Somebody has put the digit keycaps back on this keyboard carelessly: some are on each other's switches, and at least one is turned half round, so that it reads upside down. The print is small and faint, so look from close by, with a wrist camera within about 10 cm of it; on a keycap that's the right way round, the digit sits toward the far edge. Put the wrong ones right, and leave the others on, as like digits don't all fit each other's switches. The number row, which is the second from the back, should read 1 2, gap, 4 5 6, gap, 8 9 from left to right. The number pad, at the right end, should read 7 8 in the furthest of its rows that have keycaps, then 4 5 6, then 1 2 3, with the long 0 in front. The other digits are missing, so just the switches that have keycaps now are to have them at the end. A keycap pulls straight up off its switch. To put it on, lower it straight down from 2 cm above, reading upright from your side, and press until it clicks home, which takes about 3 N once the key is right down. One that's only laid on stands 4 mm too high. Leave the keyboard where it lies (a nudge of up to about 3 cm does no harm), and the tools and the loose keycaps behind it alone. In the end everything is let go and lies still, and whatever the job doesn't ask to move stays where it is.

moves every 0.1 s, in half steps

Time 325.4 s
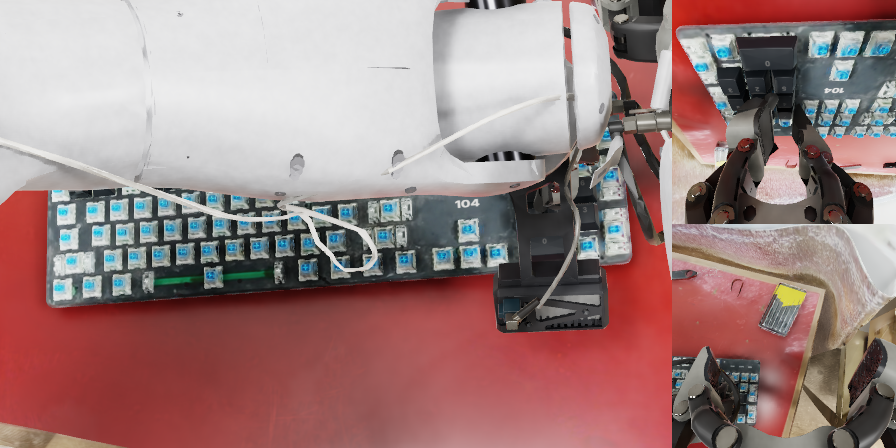C570 R517662340495556583600499507121e518657217 L487701320500599515400501499013e427593291

L499498502500500500505
L499496502
L502492501
L501482498
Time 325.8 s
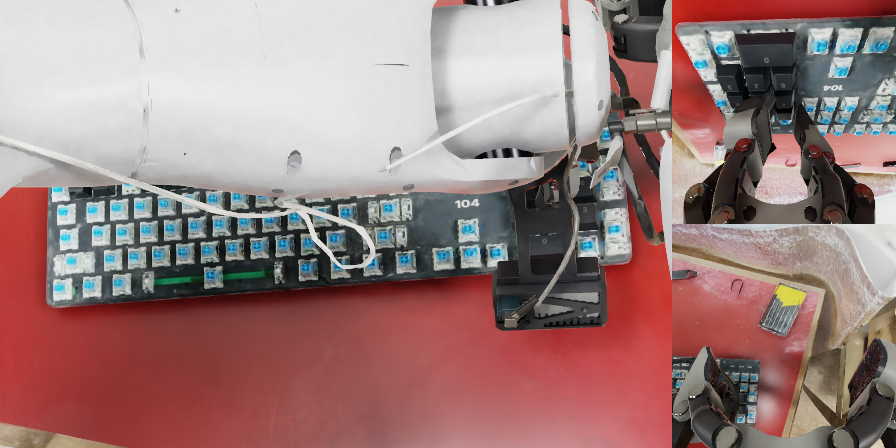C570 R517662340495556583600499507121e518657217 L487701321500599515400501499017e427593291

L501472498
L500480500
L499492504
hold
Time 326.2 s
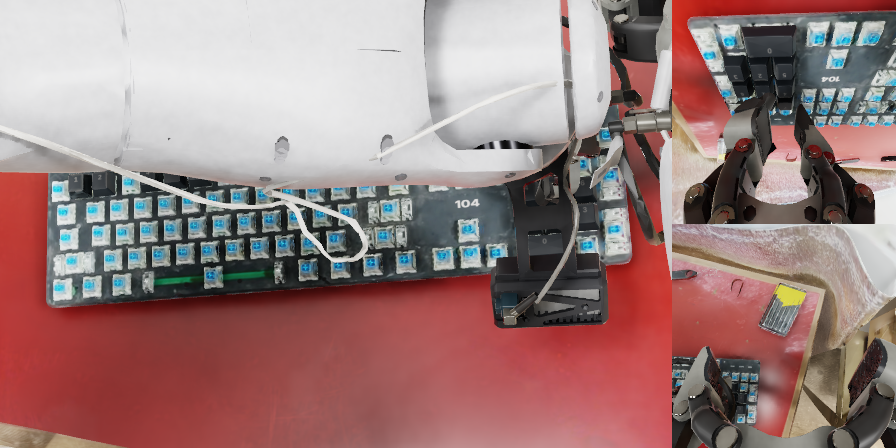C570 R517662340495556583600499507121e518657217 L487697320501599515400501499016e425590293

hold
L491498481497488495500
L486496464495476490500
L489498466492482493500
L496500480494448492500
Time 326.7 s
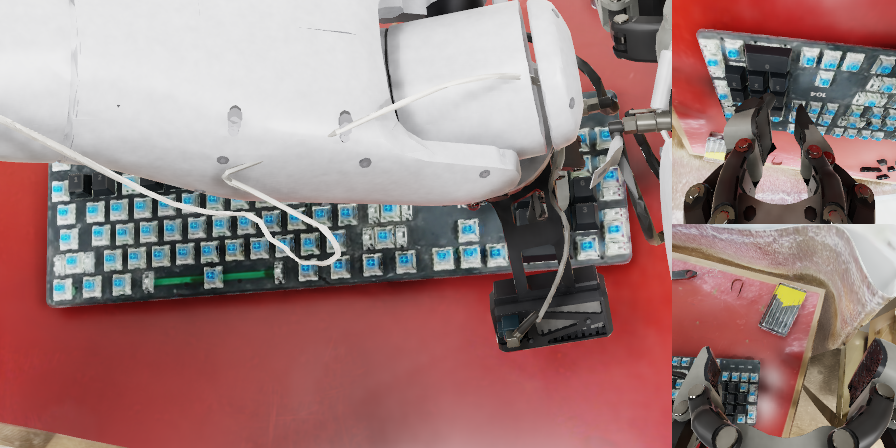C570 R517662340495556583600499507121e518657217 L485697316503599513401505487016e420591296

L500500494497406489500e479528506
L498504493494382486500
L494502492494370486500
L488504492491370487500
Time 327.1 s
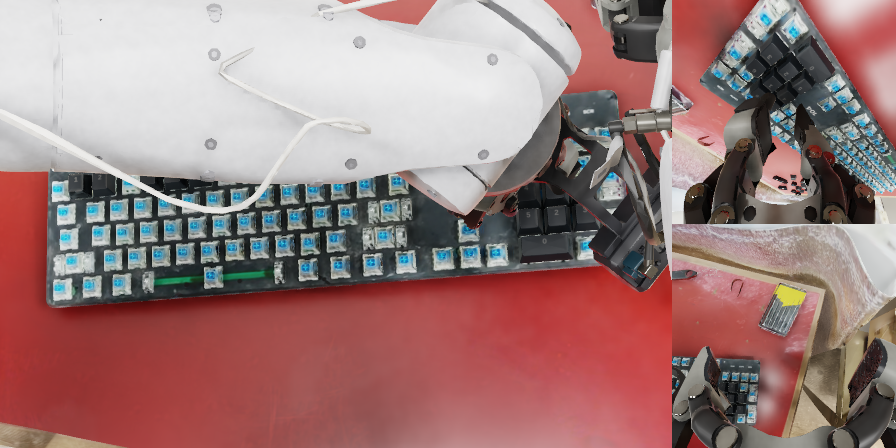C570 R517662340495556583600499507121e518657217 L486696316504599515446514417016e416598297

L493504488491388487500e472556496
L505502483492426491500e483548493
L512504466487460494500
L512506474491472495500
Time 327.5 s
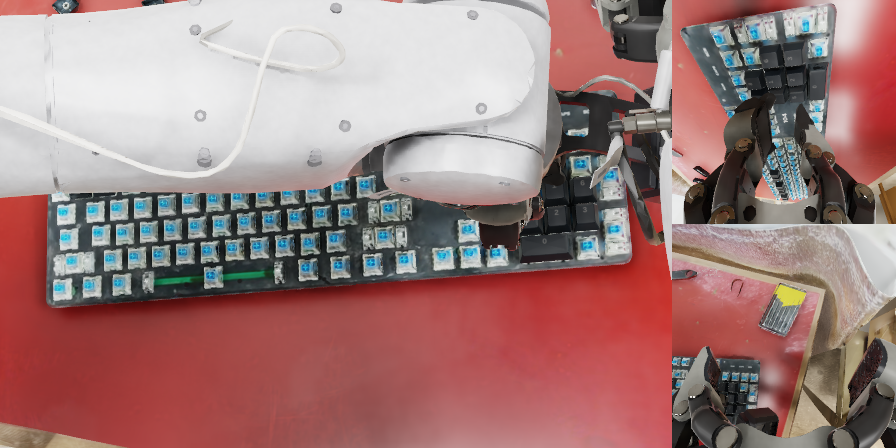C570 R517662340495556583600499507121e518657217 L487696313502599511492511401016e413605296

L508510479493478496500
L505510485494482498500
L502512492496490499500
L503514497
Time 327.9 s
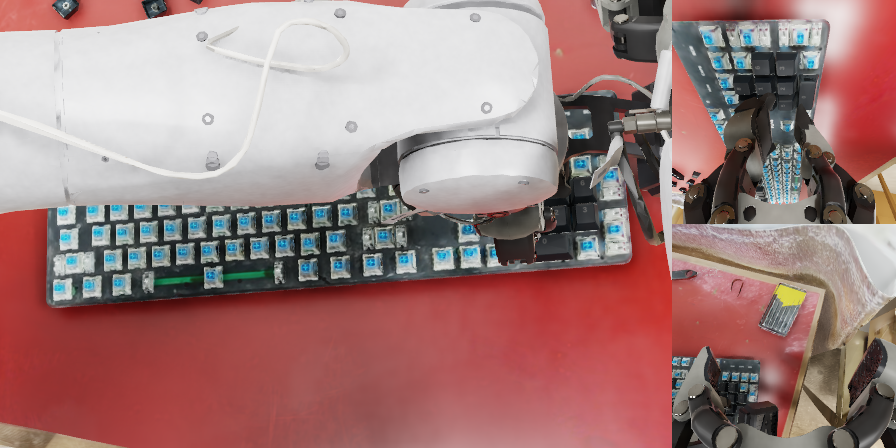C570 R517662340495556583600499507121e518657217 L488698311503600508503508400016e413607295

L501516498
L501514498
L500512500
L500508500
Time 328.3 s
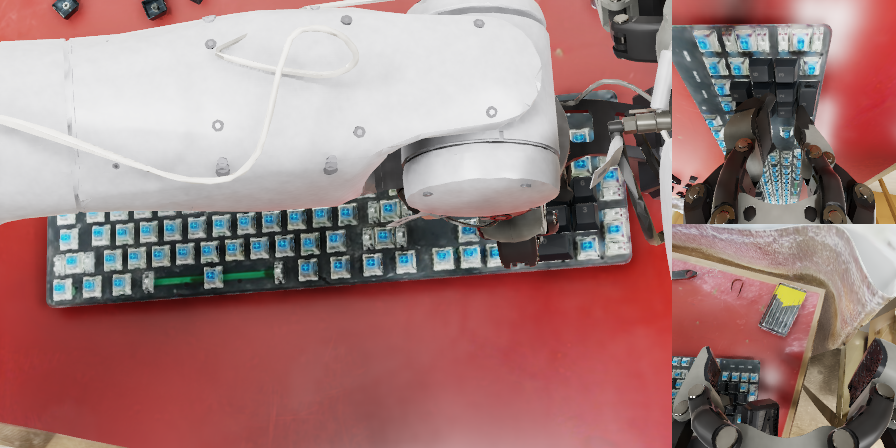C570 R517662340495556583600499507121e518657217 L488700311503600508503507400016e414608294

L498504499
hold
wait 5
L500502500500502500492
L500502500500502500492
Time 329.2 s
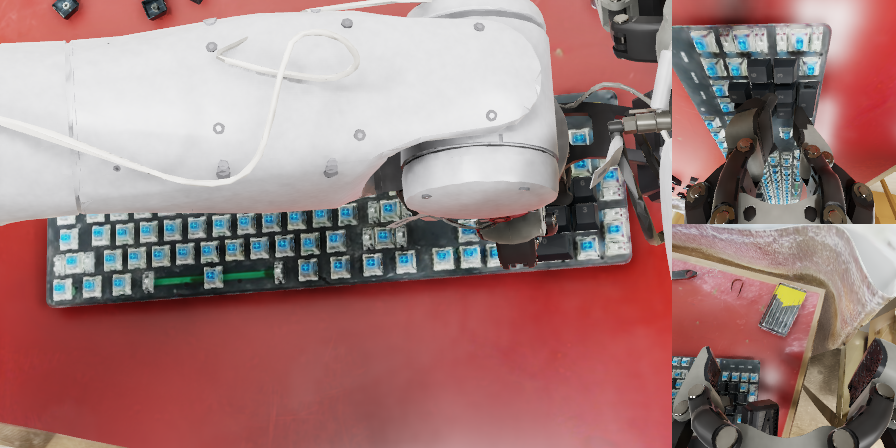C570 R517662340495556583600499507121e518657217 L488701311503600508502508400013e414608294

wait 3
L499496502500500500504
L499494502
L499488502
L499482502
L502474501
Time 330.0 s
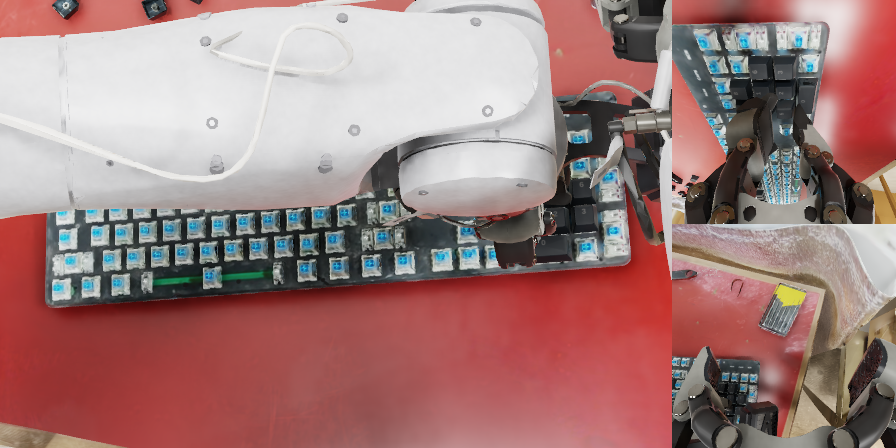C570 R517662340495556583600499507121e518657217 L488699311503600507502507400013e413608295

L502472501
L502480501
L502492501
hold
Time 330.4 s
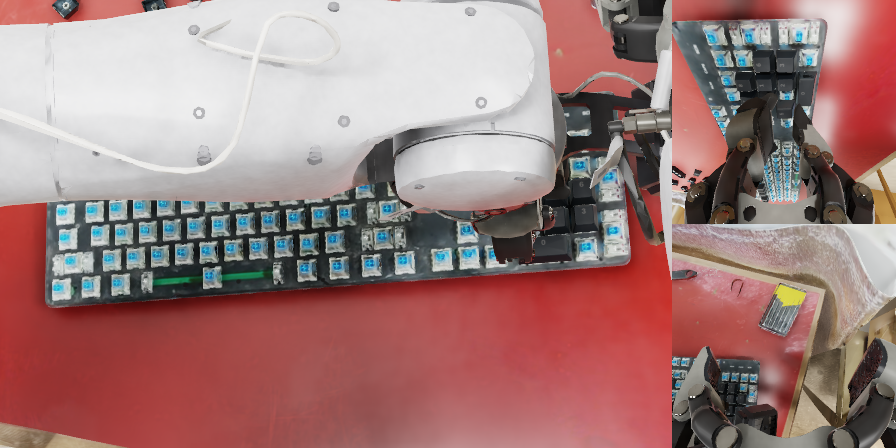C570 R517662340495556583600499507121e518657217 L488696311503600508502508400013e412606295

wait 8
L503496484
L503492468498500501500
L505504447494502500500
L507516442492500500500
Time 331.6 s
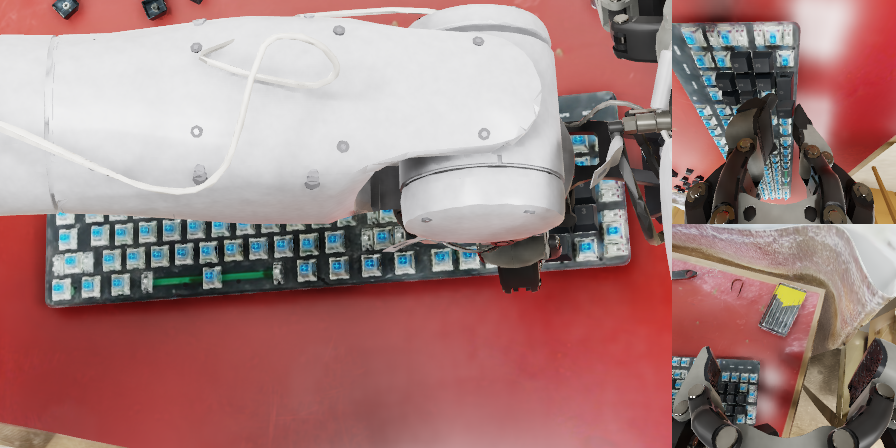C570 R517662340495556583600499507121e518657217 L489696304503600505503505400013e412607295

L505522441492502500500
L503524455
L501526467496500499500
L501524475
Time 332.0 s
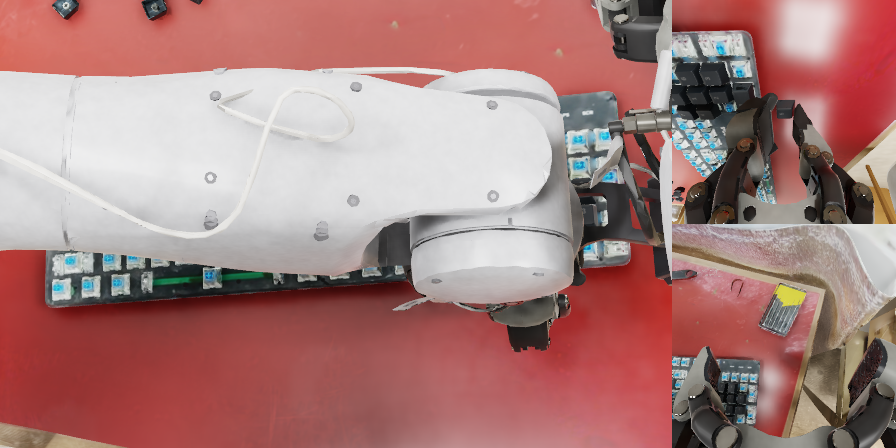C570 R517662340495556583600499507121e518657217 L489700296504600502503502400013e413610294

L500516485
L500516494
L499518498
L499520498
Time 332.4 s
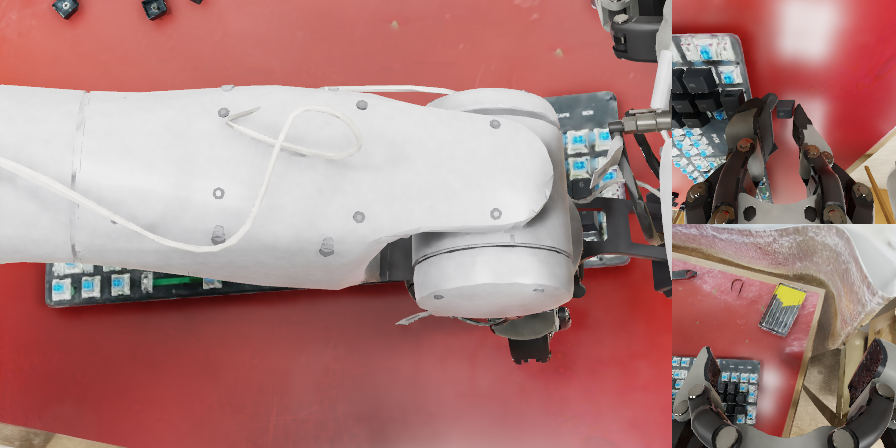C570 R517662340495556583600499507121e518657217 L489703295504600502503502400013e413611293

L501518498
L499518498
L499518498
L499514498
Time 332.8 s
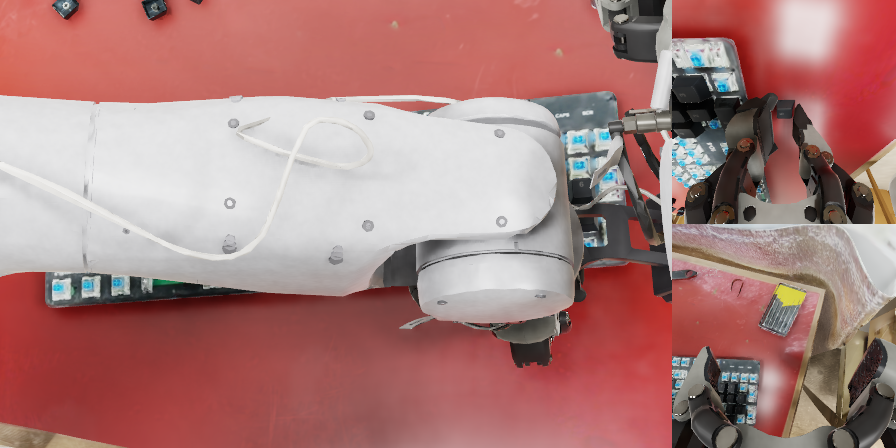C570 R517662340495556583600499507121e518657217 L489706295504600502503502400013e414613292

L501508498
L501504498499502502514
L501504498499502502505
L499504498
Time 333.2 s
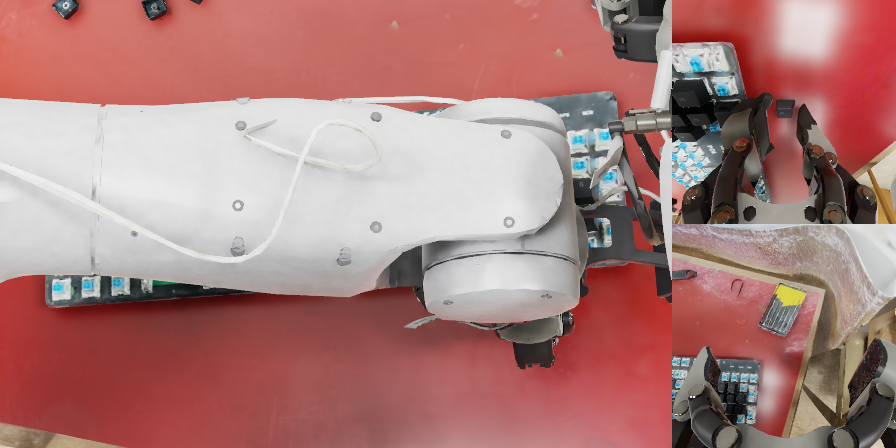C570 R517662340495556583600499507121e518657217 L490706295503600502502502400020e415613291

L497504497
hold
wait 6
L500494500
L500486500
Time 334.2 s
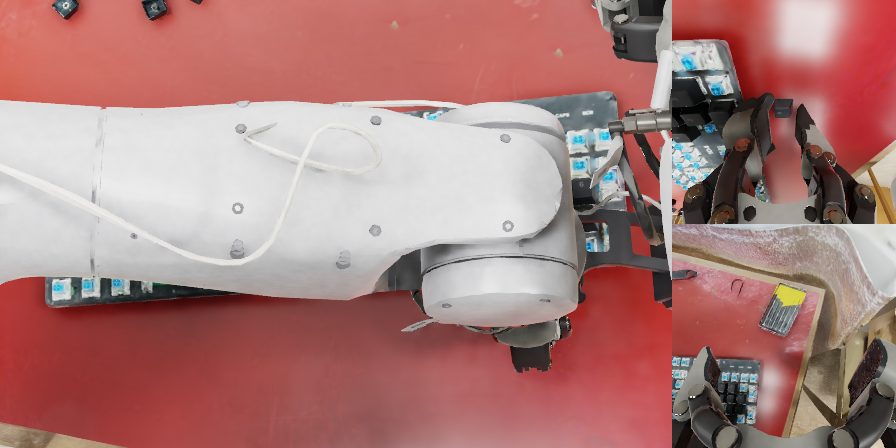C570 R517662340495556583600499507121e518657217 L489706294503600501502501400018e414613292

L502472501
L503462505
L507464525502500494500
L510470545504500493500
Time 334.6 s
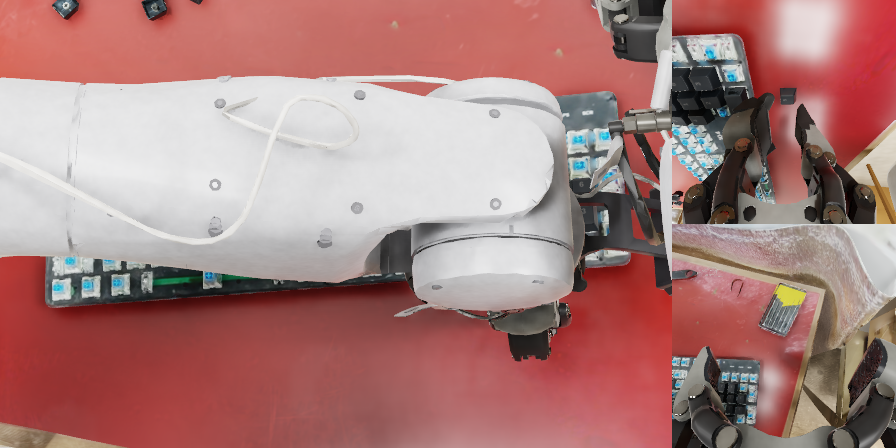C570 R517662340495556583600499507121e518657217 L490700296504600502501501400018e413610294

L512478564507498492500
L515484567507498490500
L510488564507498492500
L510490551506498493500
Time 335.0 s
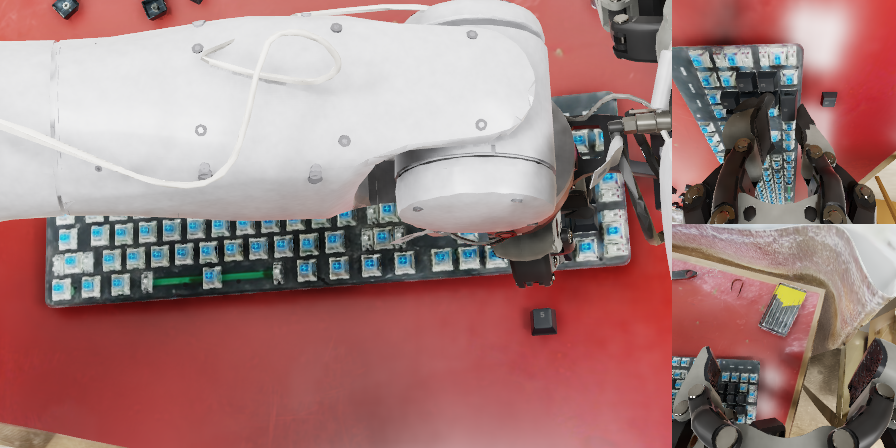C570 R517662340495556583600499507121e518657217 L492698308510599506502505400018e412608295

L508492529
L505496525
L509498526501502496500
L508500528504500495500e497512495
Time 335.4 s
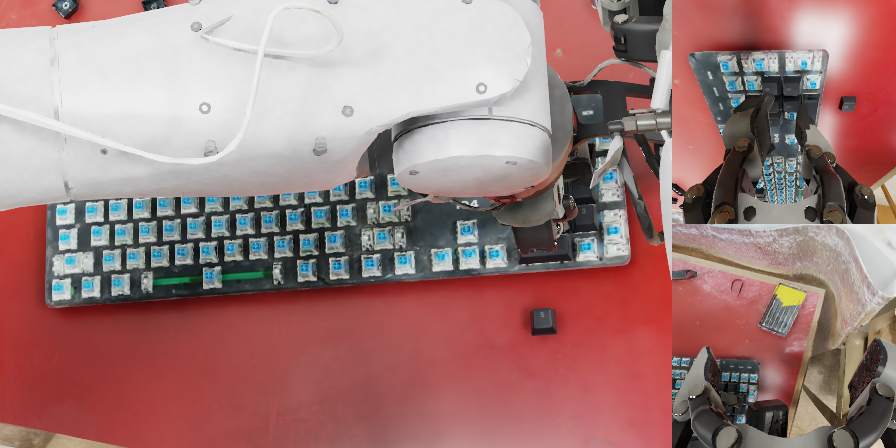C570 R517662340495556583600499507121e518657217 L493698313512599507502507400018e413608295

L506500523e497514495
L503502509
L502506507
L503510503
